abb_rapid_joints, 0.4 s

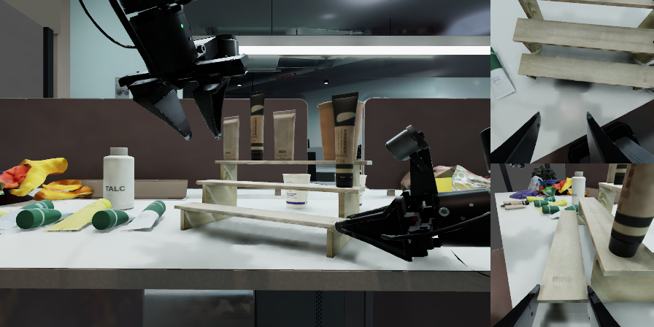R joints 8 120 18 89 -49 -10, 317 -134 39, 54 83 -17, 84 -55 -1, 49. L joints -42 88 71 -35 -12 -12, 332 61 158, 55 -25 -80, -42 -91 -1, 44. Camera -38 -5 116, 100 2 0, 2 -100 0
T_ROB_R: MoveAbsJ [8.2,119.7,18.0,89.3,-49.4,-10.5], vmax, fine, tool0;
T_ROB_R: g_MoveTo 48.8;
T_ROB_L: MoveAbsJ [-42.2,88.3,71.3,-35.5,-12.2,-11.7], vmax, fine, tool0;
T_ROB_L: g_MoveTo 44.3;

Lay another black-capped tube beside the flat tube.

T_ROB_R: g_MoveTo 41.7;
T_ROB_L: MoveAbsJ [-50.1,90.2,71.1,-21.8,-17.6,-12.3], vmax, fine, tool0;
T_ROB_L: g_MoveTo 43.4;
